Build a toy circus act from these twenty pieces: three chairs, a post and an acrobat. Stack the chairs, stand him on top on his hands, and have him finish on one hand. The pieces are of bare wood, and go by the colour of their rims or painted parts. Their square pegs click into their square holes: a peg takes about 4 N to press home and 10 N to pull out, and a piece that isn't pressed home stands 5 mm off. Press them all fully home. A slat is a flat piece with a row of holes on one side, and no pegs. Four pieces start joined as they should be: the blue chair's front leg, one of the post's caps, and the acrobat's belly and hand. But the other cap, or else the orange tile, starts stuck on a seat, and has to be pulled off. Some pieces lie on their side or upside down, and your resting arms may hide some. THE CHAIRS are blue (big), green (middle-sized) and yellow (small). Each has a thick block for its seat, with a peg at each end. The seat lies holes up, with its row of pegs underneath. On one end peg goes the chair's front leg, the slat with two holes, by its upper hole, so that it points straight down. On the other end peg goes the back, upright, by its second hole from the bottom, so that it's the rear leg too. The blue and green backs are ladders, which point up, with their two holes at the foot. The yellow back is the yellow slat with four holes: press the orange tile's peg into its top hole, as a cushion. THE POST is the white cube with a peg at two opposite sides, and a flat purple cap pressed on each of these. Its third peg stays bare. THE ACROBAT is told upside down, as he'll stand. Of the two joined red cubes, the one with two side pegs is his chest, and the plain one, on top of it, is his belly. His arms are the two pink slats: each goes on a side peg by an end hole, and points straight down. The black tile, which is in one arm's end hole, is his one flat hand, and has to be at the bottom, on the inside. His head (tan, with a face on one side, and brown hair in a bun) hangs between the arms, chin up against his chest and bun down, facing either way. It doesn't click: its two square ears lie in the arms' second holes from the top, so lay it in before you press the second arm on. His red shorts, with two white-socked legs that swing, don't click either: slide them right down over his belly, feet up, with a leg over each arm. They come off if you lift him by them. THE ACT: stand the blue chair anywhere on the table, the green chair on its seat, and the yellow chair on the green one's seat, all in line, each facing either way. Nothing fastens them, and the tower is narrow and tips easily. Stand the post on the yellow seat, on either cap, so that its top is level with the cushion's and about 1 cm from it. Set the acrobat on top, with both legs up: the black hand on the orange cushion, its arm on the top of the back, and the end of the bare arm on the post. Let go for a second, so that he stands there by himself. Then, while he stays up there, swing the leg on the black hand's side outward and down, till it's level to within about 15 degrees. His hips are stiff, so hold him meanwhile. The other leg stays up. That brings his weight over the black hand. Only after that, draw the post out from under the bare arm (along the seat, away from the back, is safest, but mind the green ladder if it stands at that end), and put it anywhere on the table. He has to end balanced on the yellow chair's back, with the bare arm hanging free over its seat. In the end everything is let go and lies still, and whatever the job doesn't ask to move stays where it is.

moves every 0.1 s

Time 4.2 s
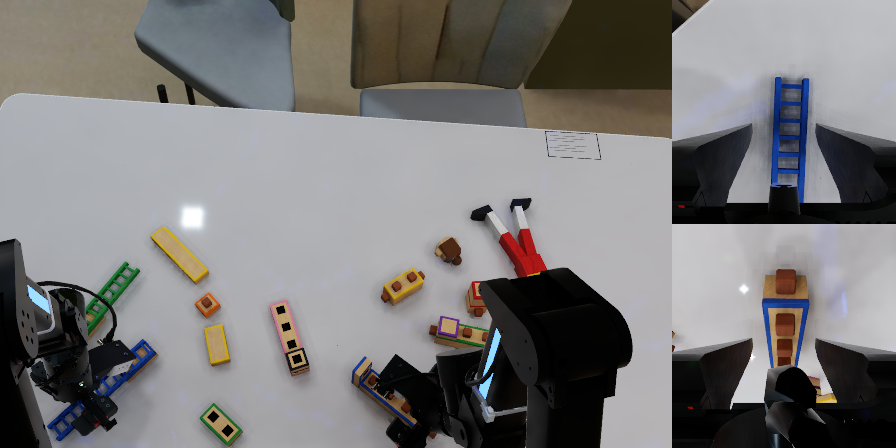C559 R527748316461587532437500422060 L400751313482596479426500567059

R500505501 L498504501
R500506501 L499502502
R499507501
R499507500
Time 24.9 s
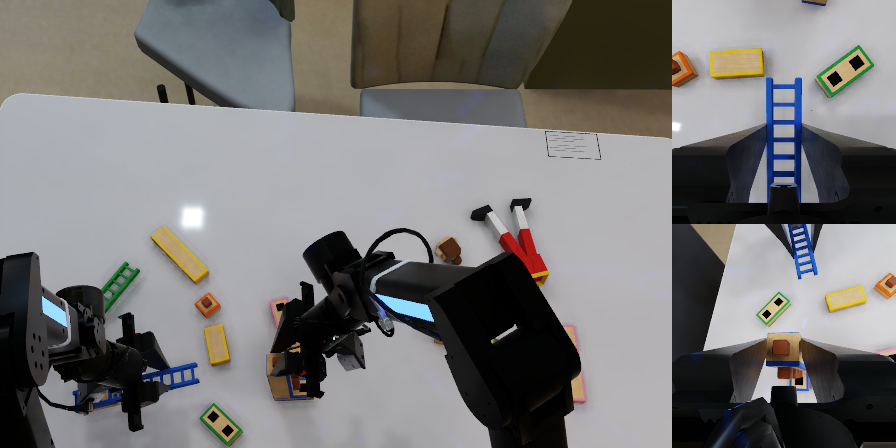C559 R479720323438576479493521598032 L437742323540591510522501403031

L494520500501500503490
L497511500
L498505500
L498503499
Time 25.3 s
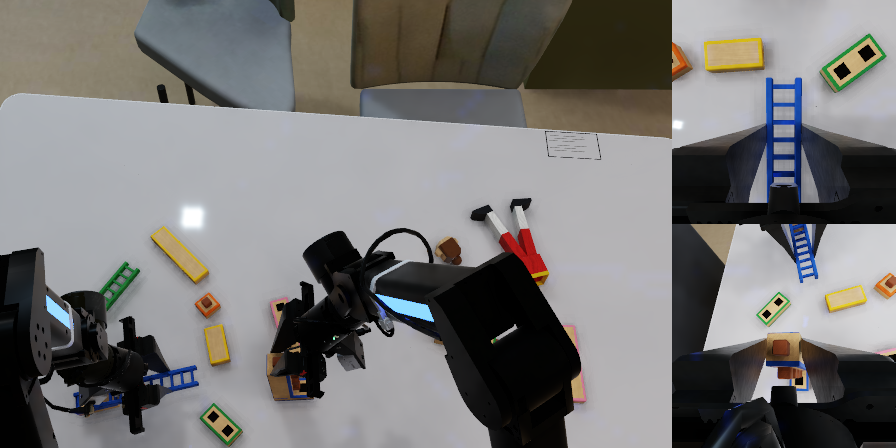C559 R479720323438576479493521598032 L436745324539592511522503403031

L498503499
L498503499
L498503498
L499503498
L499502498
hold
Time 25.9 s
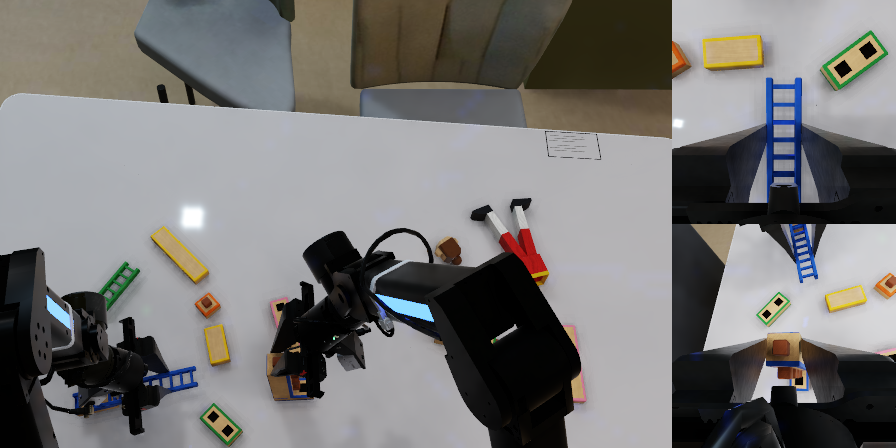C559 R479720323438576479493521598032 L436745324538592511522503403031

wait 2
L501503500498500497490
L502506500496500494490
L503506499496500493490
L503504498496500493490
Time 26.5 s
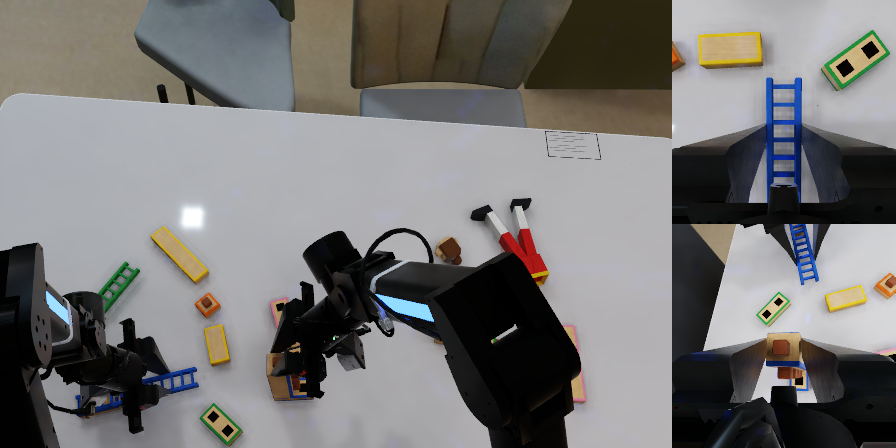C559 R479720323438576479493521598032 L436748324542591508522499403031

L504504498496500493490
L503502497497500494490
L503500497498500496490
L503499497
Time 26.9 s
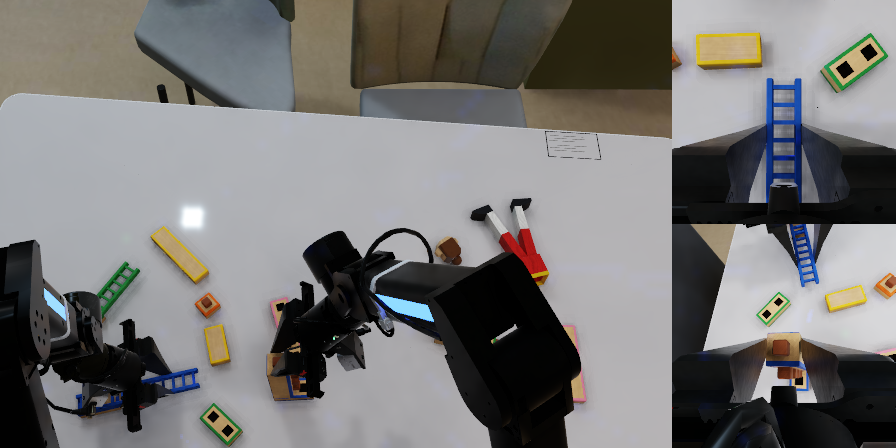C559 R479720323438576479493521598032 L436749324546588506522495403031

L503499498
L502499498
L503499497
L503499498
